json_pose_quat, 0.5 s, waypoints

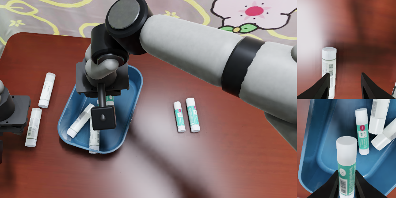R 479 46 105, 7 -5 -100, 0 100 -5, 18. L 411 264 85, -16 18 -97, 1 98 18, 36. Camera 232 3 601, 41 -9 -91, -10 -99 5
{"right": {"position": [0.479, 0.046, 0.105], "rotation": [0.036, -0.001, 0.999, -0.023], "gripper": 0.018}, "left": {"position": [0.411, 0.264, 0.085], "rotation": [0.080, 0.001, -0.993, -0.089], "gripper": 0.036}}

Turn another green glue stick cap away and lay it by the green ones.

{"right": {"position": [0.481, 0.046, 0.123], "rotation": [0.040, 0.429, 0.903, 0.000], "gripper": 0.011}, "left": {"position": [0.411, 0.258, 0.090], "rotation": [0.079, -0.003, -0.993, -0.083], "gripper": 0.037}}
